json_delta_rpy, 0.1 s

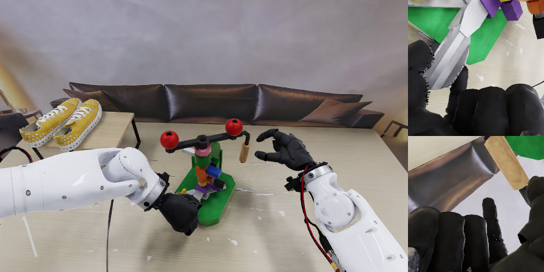R 528 -173 215, 24 96 -17, -97 24 0, 42, tips -51 -118 198, -29 -167 200, -42 -128 96, -29 -131 86, -8 -124 83. L 396 40 79, 41 -3 -91, -41 -90 -16, 34, tips -19 129 202, -12 169 187, -28 134 93, -16 135 89, 2 128 78. Camera 83 -17 686, 72 1 -69, 1 -100 -1

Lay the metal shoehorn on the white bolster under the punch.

{"right": {"grip": 0.47}, "left": {"position": {"x": -0.6, "y": 0.2, "z": -0.5}, "rotation": {"roll": 0.0, "pitch": 0.2, "yaw": 0.0}, "grip": 0.00}}
